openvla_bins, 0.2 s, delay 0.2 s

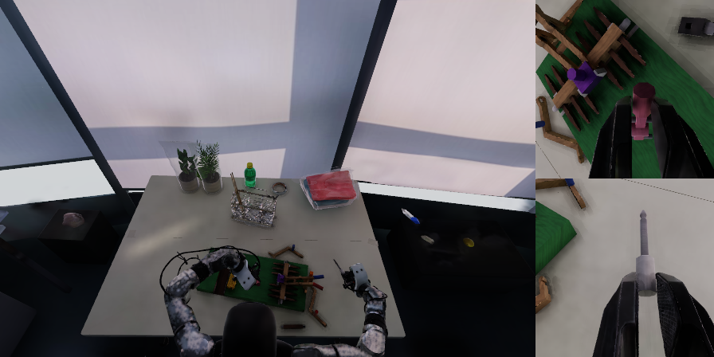R 305 381 1012, -35 -18 92, 92 -26 30, 13. L -41 389 954, 59 69 43, -73 68 -9, 13. Camera 1073, 3 -69 -73

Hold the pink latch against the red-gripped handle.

128 128 128 128 128 128 0 147 130 123 105 128 110 0
